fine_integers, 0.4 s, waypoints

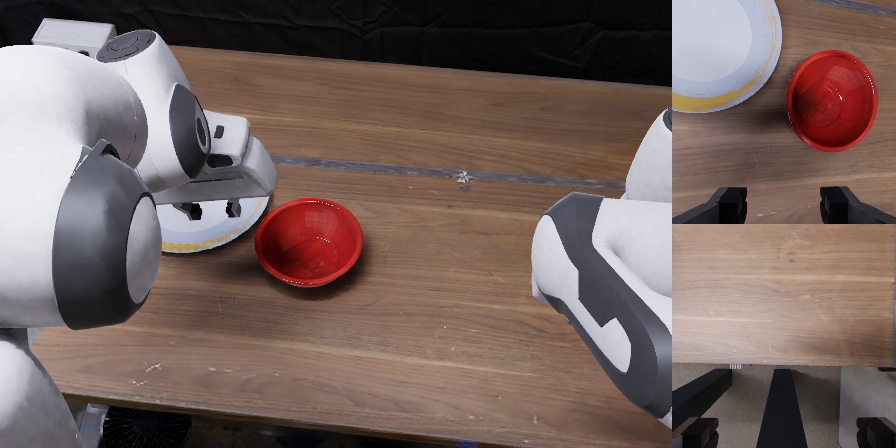R 324 -254 293, -4 -1 -100, 1 -100 1, 78. L 502 236 191, 0 -23 -97, 1 -97 23, 42. Camera -184 -5 1067, 61 7 -79, 11 -99 0
32395,-25399,29314,31325,130,-561,7800,50167,23573,19067,29092,144,-70,4175

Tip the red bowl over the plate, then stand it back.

32395,-25399,29313,31325,130,-561,7800,56949,21654,10637,27999,-27,-54,4251
